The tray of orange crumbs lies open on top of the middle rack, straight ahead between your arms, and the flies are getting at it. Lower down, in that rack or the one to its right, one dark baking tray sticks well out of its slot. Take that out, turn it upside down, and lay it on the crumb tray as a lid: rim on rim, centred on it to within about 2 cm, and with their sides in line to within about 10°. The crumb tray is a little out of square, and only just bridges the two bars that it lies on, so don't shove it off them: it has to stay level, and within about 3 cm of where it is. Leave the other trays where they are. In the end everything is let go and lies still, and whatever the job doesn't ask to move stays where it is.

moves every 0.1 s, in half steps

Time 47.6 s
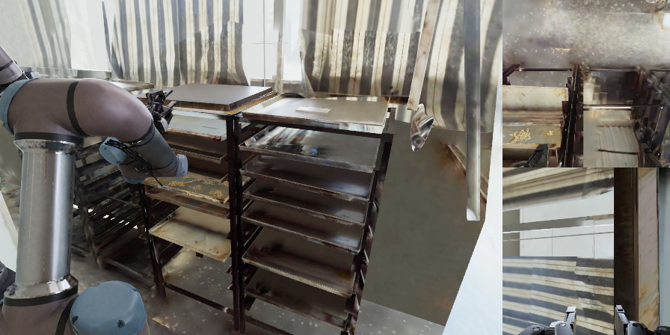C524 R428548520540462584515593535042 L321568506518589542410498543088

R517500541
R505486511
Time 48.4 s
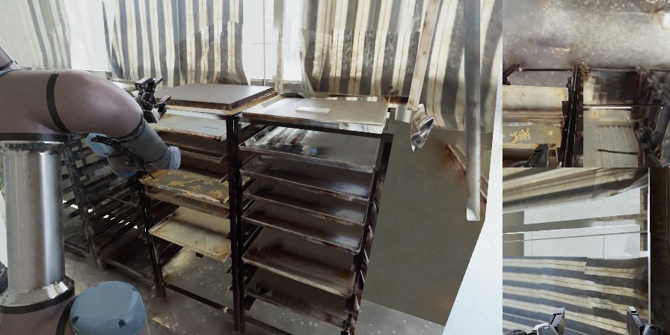C524 R424537510540462584515593534072 L321568506518589542410498543088

R471444425500500500522
R486468456500500500508
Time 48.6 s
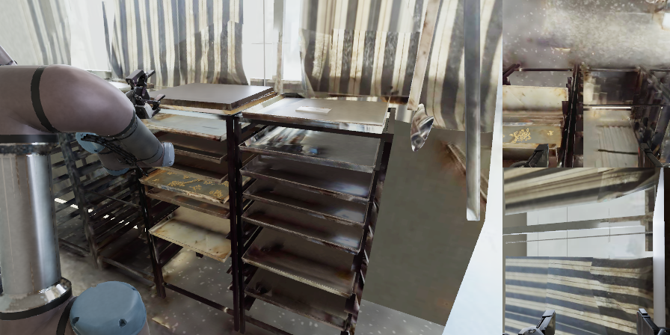C524 R422533505540462584515593534084 L321568506518589542410498543088

R493484477500500500505
R498492490
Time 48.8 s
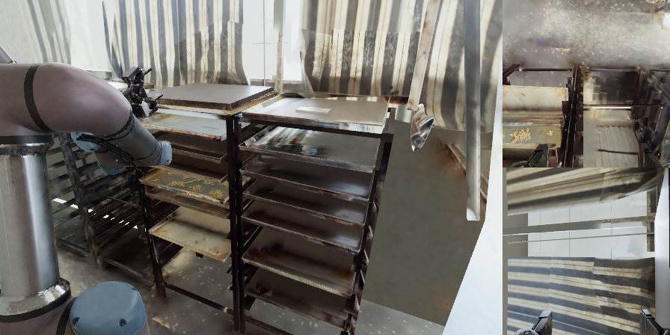C524 R422531503540462584516593534087 L321568506518589542410498543088

hold
R503504505
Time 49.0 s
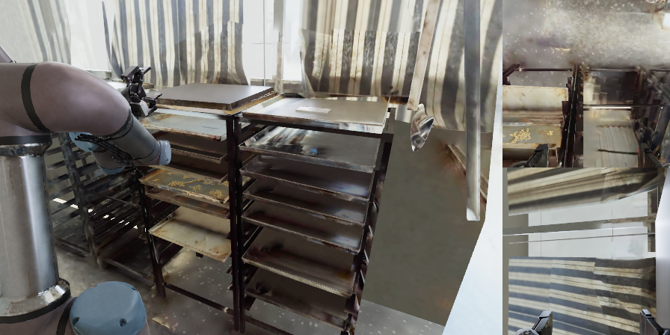C524 R421531502540462584515593534087 L321568506518589542410498543088

R503506507
R504506509
